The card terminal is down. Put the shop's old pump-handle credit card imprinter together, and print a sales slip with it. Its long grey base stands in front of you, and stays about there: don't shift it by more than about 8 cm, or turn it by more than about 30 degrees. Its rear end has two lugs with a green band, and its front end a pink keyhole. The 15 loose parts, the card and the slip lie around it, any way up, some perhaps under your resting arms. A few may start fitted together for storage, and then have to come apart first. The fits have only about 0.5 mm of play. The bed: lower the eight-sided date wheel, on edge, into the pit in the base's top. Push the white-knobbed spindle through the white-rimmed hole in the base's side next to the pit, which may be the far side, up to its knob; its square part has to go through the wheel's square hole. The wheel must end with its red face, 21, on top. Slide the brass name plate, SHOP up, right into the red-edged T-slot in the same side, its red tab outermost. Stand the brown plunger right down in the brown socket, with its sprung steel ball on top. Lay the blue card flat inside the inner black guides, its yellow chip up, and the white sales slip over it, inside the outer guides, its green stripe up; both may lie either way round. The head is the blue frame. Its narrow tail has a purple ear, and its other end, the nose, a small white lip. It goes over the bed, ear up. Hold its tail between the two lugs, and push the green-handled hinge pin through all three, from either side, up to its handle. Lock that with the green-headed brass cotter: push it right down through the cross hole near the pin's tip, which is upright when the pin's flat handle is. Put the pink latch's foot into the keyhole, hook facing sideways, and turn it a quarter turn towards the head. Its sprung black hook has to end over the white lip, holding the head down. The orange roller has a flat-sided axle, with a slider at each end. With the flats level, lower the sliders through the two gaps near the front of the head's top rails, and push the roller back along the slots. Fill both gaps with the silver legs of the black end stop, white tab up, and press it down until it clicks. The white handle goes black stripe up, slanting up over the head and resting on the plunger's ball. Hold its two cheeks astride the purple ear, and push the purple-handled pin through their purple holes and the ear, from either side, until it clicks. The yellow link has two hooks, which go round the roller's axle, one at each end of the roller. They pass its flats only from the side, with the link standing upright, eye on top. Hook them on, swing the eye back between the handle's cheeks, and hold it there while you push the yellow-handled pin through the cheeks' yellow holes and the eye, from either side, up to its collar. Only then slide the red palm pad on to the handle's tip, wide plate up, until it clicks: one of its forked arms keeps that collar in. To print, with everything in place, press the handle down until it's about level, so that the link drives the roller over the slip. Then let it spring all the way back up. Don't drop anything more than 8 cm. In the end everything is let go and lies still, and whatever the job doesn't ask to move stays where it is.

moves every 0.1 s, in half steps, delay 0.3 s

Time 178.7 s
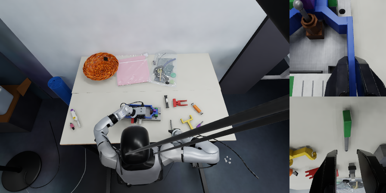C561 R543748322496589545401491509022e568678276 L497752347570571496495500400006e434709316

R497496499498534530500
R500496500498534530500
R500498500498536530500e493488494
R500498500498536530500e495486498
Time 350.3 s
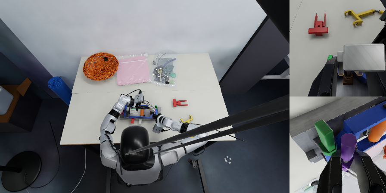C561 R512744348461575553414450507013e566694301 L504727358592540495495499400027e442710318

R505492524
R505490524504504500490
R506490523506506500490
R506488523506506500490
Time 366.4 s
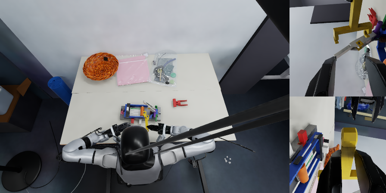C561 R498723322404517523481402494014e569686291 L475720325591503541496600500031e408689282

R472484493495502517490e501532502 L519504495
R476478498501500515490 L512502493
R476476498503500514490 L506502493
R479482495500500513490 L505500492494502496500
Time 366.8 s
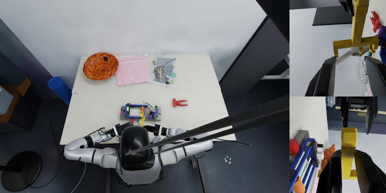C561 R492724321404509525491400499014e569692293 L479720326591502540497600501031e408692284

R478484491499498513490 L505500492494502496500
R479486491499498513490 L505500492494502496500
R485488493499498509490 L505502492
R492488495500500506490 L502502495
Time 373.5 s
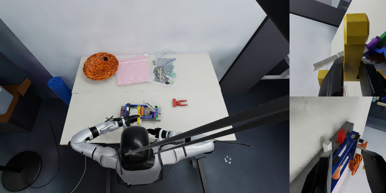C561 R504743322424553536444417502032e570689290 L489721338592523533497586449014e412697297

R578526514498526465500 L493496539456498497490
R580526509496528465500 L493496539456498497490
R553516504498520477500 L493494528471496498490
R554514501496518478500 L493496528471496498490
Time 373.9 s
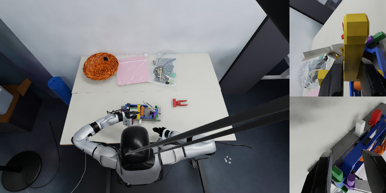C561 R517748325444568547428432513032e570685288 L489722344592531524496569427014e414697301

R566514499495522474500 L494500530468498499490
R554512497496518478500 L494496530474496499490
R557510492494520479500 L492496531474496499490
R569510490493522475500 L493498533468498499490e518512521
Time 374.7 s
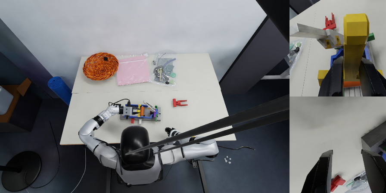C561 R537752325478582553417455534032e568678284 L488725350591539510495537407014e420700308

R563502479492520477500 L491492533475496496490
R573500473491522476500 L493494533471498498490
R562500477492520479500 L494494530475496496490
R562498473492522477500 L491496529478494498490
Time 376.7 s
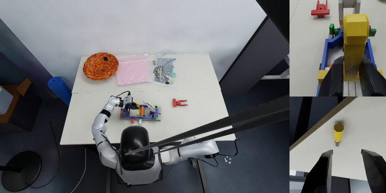C561 R570750312533587538427497569032e563668283 L487732359592540496496498400014e433704317

R510500492 L500498500
R510500492
R509500495
R505500496
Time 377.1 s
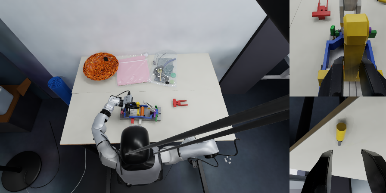C561 R570749311533587537428498569032e563668283 L487731359592539496496499400014e433704317

hold
hold
hold
hold
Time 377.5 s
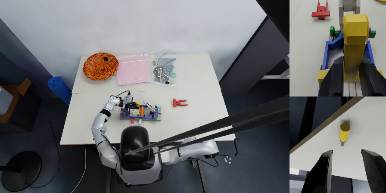C561 R571750310534587536428499570032e563668282 L487731359592539496496499400014e432703317

R485490523503500508500 L480484497508504504490
R467482544506498515500 L459468494517506506490
R449480559508496521500 L454460491523510511490
R444484561506494521500 L464464488526512512490
R443484564506494521500 L465466487526514512490
R458490543504496516500 L478480491517510506490
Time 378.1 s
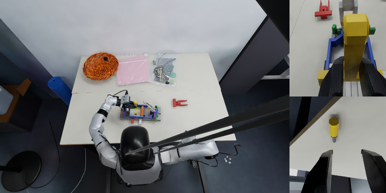C561 R566747318527588540428491569032e563667282 L480726358590543498493509401014e428700315

R456486544506494515500 L482480492517510506490
R450480548506492515500 L478478491521510509490
R437474561508490521500 L473474491526510512490
R455480544506492515500 L483482494520508508490
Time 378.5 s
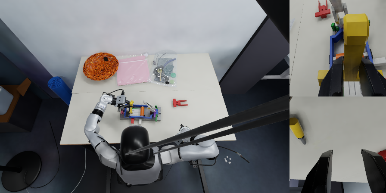C561 R558745325518589542428483567032e564669282 L475722357588548498487520403014e424697312

R454476543507492512500 L485482493517508506490
R445470548507490514500 L480480492520510508490
R433462557510488520500 L474476493525510510490
R454470543507492514500 L483484495520508508490
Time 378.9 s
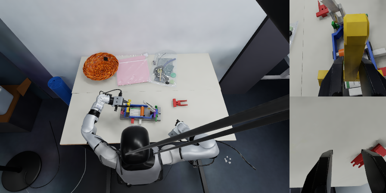C561 R550742333508589544427475563032e566673283 L471718355585553500481531407014e422694310

R453466539507490512500 L487486494520508508490
R443460542509488514500 L485484493522510509490
R431454549511486517500 L480480492526510512490
R452464537509490514500 L487486494518508508490
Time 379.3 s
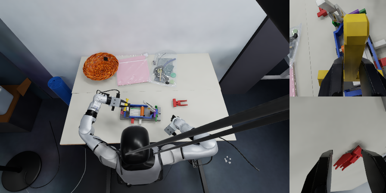C561 R543739338499589545426469560032e568677286 L468716354583556502475540412014e420692309

R452458533509488514500 L489488493518508508490
R444452533509486514500 L487488494521508509490
R427442540511482519500 L485484493525508510490
R451456529509488514500 L490488497520506508490
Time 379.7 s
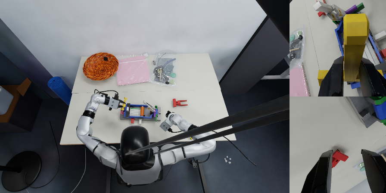C561 R534734344489587547426461555032e568683291 L466713353580560505469549418014e418690307

R454454526509488512496 L492490496520508508490
R443446523509484514500 L492488496522508509490
R427434527511480519500 L489486493525510510490
R452450520509486514500 L494492496517506506490
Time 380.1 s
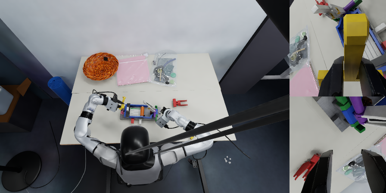C561 R525729348478585548425454548031e568687296 L464711352577563509462556427014e417689305

R452448514509486514500 L497494497517506506490
R443440513512482515500 L496492495522508509490
R428428512513476519500 L493492494528510511490
R450446510512484515500 L497494497520506508490
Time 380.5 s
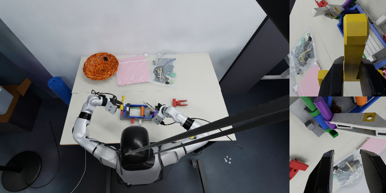C561 R514721351466581547425446538029e565690302 L462709351574566513455564437014e416688303

R452446503510482515500 L499496496520506508490
R444436497513478517500 L499496496522508509490
R435426496513474519500 L498494494525510510490
R435426490515472518500 L502496493528510511490
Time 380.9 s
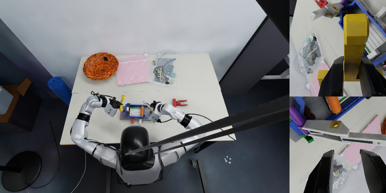C561 R505714352455576546425439528029e562690307 L462708349572567519449569449014e415687301

R434426484515468518500 L504498494530510512490
R444434482514472516500 L506500493526510512490
R449438476514472516500 L510504492528512513490
R447440471514470516500 L512506491533512513490
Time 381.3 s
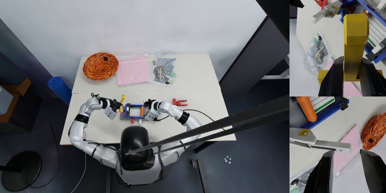C561 R494705350441570541428432512029e559690311 L462706348569568525441573465014e413686298

R459450477514476514500 L507508495523508511490
R461472493510484511500 L511510496526508512490
R461488504510490509500 L516510496528508513490
R468492505508494505500 L514510497523508511490
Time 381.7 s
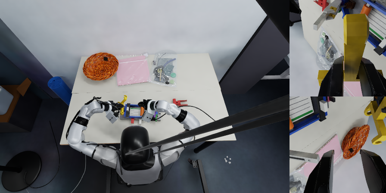C561 R488700347433565536430428500029e556690314 L465707346566568531434573481014e412685296

R482486504508498505500 L517510500522506509490e497512497
R491478503507498506500 L517514500522506509490
R492476501507498506500 L519510499522506509490
R491478499506498504500 L511502502515502505490
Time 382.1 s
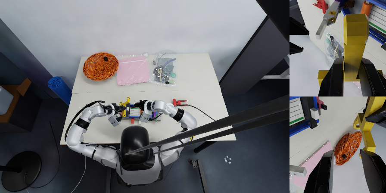C561 R484702347430564533432427497029e554691316 L467708345564567537429570495014e412685294

R491476499506498504500 L507506506510500503490
R495480498506498504500 L507510506507500502490
R497488499 L508512505507500502490
R497494499 L510512505507500502490
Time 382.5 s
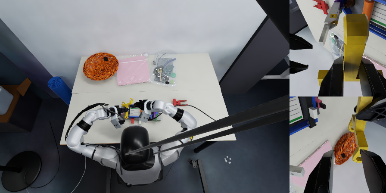C561 R483700347430563534433426496029e553691316 L471709344563566541426567505014e411686294

L510512505507500502490
L506510504
L502506506
L498504505
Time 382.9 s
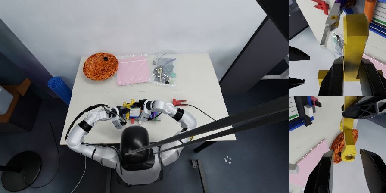C561 R483699347429561534433426495029e553691316 L473711344563565542425566510014e411687294

L496504506
L496504506
L496504506
L496502506
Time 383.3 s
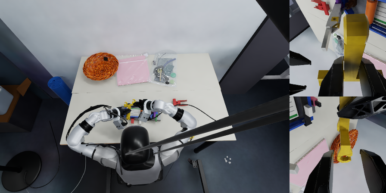C561 R483699347429561535434425494029e553691316 L474711343563565543425566511014e411687295

L498500505
hold
hold
hold
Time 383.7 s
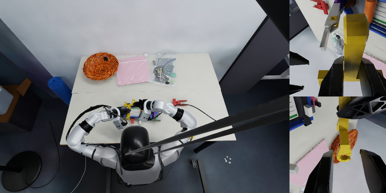C561 R483699347429561534434425494029e553691316 L473712344563565544425566510014e411687295

hold
R489508506500502500500
R481516511502504499500
R481520513
R488520513
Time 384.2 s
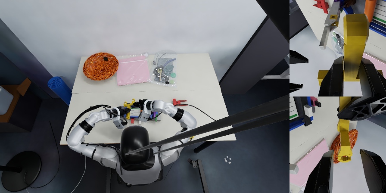C561 R482699347428561535434425494029e553691317 L473711344563565544425566510014e411687295

R489518510
R489516510
R495510508
R495510508
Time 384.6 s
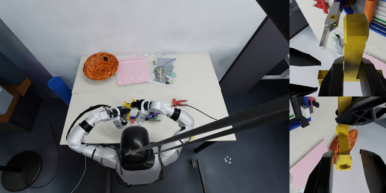C561 R478702348429560536434425494029e551692318 L473712344563565544425566510014e411687295

R493510509
R491512510
R493510509
R496508506
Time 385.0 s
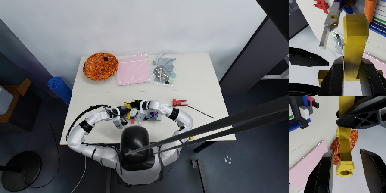C561 R477703349429561536434426494029e549693319 L473712344563565544425566510014e411687295

R500504504
R501502504500502500472
R501502502500502500472
R501500502500502500486
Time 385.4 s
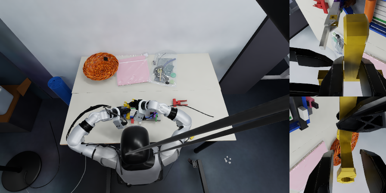C561 R476705350429561536433426494022e548693320 L473712344563565544425566510014e411687295

R501500502500502500488
R501500502500500500488
R501500502500500500488
hold
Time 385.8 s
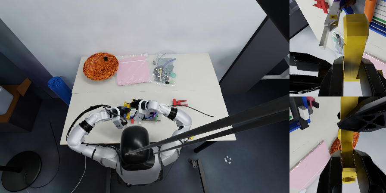C561 R476705350429561536433426495013e548693320 L473712344563565544425566510014e411687295

hold
hold
hold
L501500497500500500514
L501500497500500500514
L500500500500500500511
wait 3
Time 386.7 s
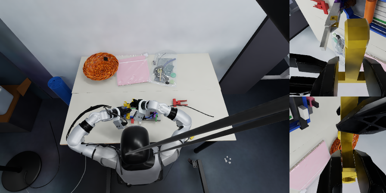C561 R476705351429561536433426495013e548693320 L473712344563565543425566510026e411687295

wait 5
L484484487
L467466474
L457450465496502495500
L456444463495506491500
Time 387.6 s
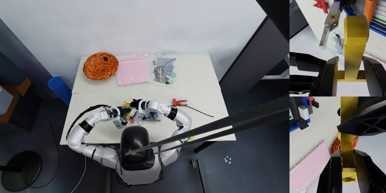C561 R476705351429561536433426495013e548693320 L471710343561565544425565509026e411686292

L473462474495506491500
R499490498495502508490 L480470473490508480500
R499478498492504518490 L481472471483510470500
R499470498486508531490 L476472470477510462500
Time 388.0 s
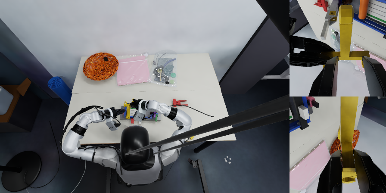C561 R476705351429561536433426495013e548694320 L463703338564564542427568508026e410682286

R498472494482508537490 L484476469476510458500
R496476495481508541490 L486482473476506458500
R496476495481508541490 L488484474476504458500
R498480494482508543490 L490486478476502458500
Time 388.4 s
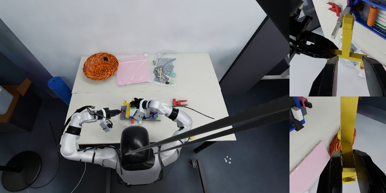C561 R476701351422551535447416504013e550696318 L460699334579553531443582502026e409682283

R498482494482508543490 L493486481477500455500
R498488494481508541490 L494488483477498455500
R496488495481508541490 L494490485478496457500
R495494493482508543490 L496492489478494457500
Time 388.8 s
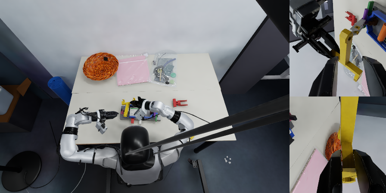C561 R476700350414537535466407516013e552701316 L458697331589538525463592491026e409682282

R497498492482508543490e498554477 L497494491478492457500
R498502494482508543490 L497498492478490459500
R498502494484506542490 L499502492479490461500
R500506496485508540490 L500506494479488461500
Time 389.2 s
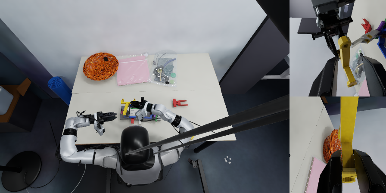C561 R476701350409517537495405531013e553710311 L457695329596514525492597476026e409683280

R497510492485506540490 L501510497480484463500
R497516491485506540490 L502514499478482463500
R497520491484506542490 L504518500478482463500
R499530492483508540490 L504522500479480465500
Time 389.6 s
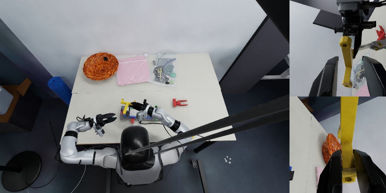C561 R476703350409501541517410540013e552718307 L457696328595496531515593466026e409683279

R497532491483506540490 L505524502479478465500
R496536489484504538490 L508528504479476465500
R495538487485504535490 L508530505479476465500
R495538487487502528490 L510536505479474467500
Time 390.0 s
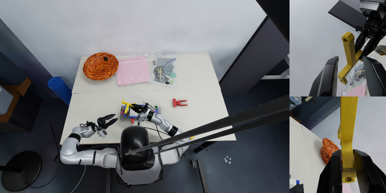C561 R476708349414483548541422548013e549726300 L458698329588481544539583459026e408684279

R495534487491500522490 L510538505478472470500
R493520488495498515490 L515544505479472472500
R493510486498498507490 L518546508479472472500
R493502486 L523546511481474477500e497568499
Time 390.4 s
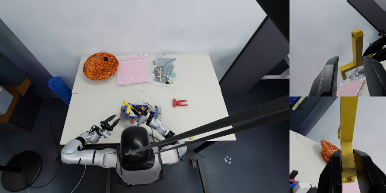C561 R476714350420472553556435551013e546731295 L459703331574469560562567459026e408689279

R493500486 L525542510483478483500e502566495
R493500486 L521526511489482487500
R493498486499496503490 L518512508495490493500
R494496489 L515506507496496495500
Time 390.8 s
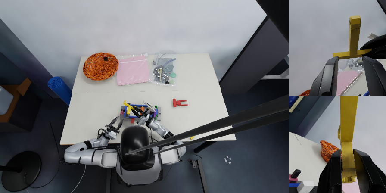C561 R476716349421471554558436551013e545732294 L463712333556467576578550464026e408699280

R495496493 L515500507
L516496509
L515496507
L515494507
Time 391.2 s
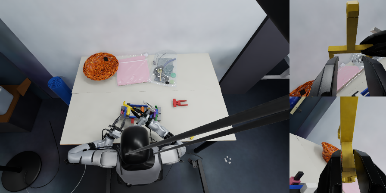C561 R475716348420471553558437552013e545733294 L465713336552466578581549467026e408705281

L515494505
L515494505
L511496500
L509498497
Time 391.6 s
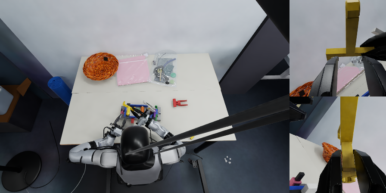C561 R475715348420470553558437552013e545733294 L466712338552466578581549467026e409706282

L508498493
L506498493
L506496493
L508496493
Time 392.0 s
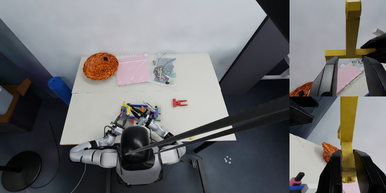C561 R475715348420470553558437552013e545733294 L467712339552467579581549467026e409706283

L506498493
L503500497
hold
hold
hold
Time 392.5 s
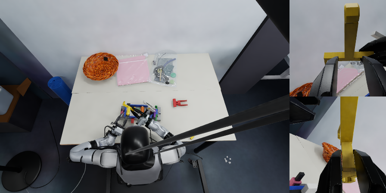C561 R475715348420470553558437552013e545733294 L468711338553466578581548466026e409707283

hold
L507496512500498500500
L515492524501498497500
L514492527
L511492524
L506492523
L508490521
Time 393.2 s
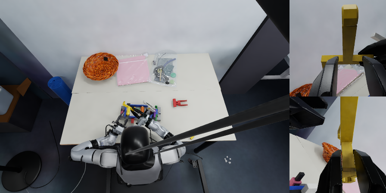C561 R475715348420470553558437552013e545733294 L470711341552466578582546466026e410708285

L503494514
L503494514
L506492515
L506490517
